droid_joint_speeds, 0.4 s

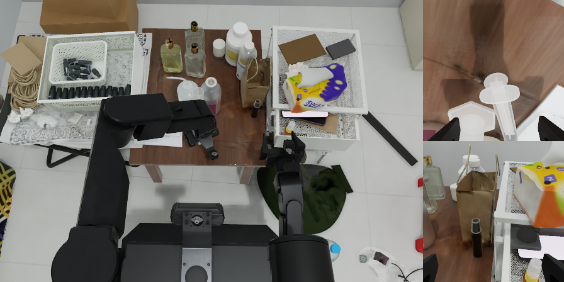R joints 11 8 -4 -116 -10 5 26, 404 -236 206, 98 8 -17, 8 -100 1, 85. L joints 76 -3 -114 66 5 -62 -19, 462 12 63, 17 9 -98, -44 90 1, 61. Camera -17 -23 1233, 36 -1 -93, 0 -100 1

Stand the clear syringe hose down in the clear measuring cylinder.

[0.00, 0.00, 0.00, 0.00, 0.00, 0.00, 0.00, 0.16, 0.00, 0.00, -0.05, 0.00, -0.11, 0.03, 0.11, 0.38]
